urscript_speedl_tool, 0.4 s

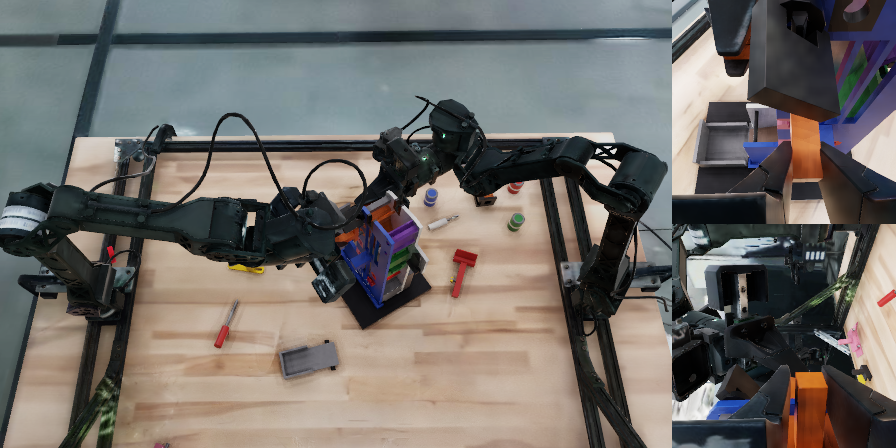R 35 813 424, -85 2 -53, 2 100 1, 17. L -6 814 354, 60 71 35, 51 -1 -86, 13. Camera 1041, -1 90 43, 100 1 0

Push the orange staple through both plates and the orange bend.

speedl(in_tool([0.000, 0.000, 0.000, 0.00, 0.00, 0.00]), a=5) # right
rq_move(203) # right
speedl(in_tool([0.011, 0.000, 0.010, 0.00, 0.00, 0.00]), a=5) # left
rq_move(255) # left
